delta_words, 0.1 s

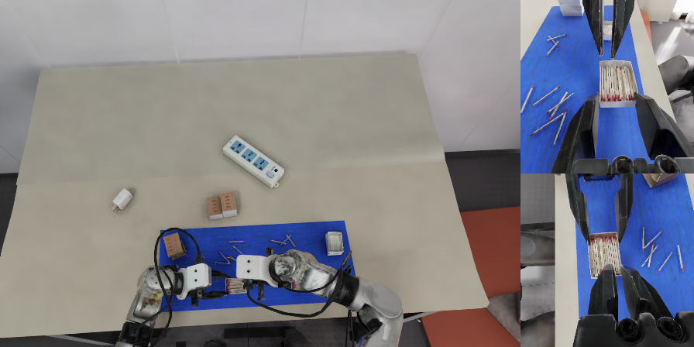R -23 946 194, -63 78 2, -1 -3 100, 7. L -72 965 182, 88 48 5, 6 -1 -100, 31. Camera 1020, 1 90 44, 100 -1 0

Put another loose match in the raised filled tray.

R right 11 up 3 away 10 tipnear 2 cw 12 tipright 1 close 1 L right 0 close 1
